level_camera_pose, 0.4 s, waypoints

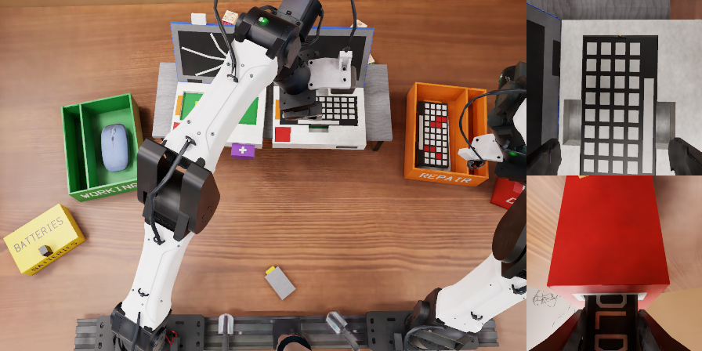R 489 788 254, 59 77 -26, 42 -1 91, 33. L 85 743 392, 46 89 3, -2 5 -100, 71. Camera 902, -2 95 31, 100 2 0
R622697313559577474542499591033 L521686348546589503498505400071

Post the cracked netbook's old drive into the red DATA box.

R622696314559577475542498591000 L521686348546589503498505400072
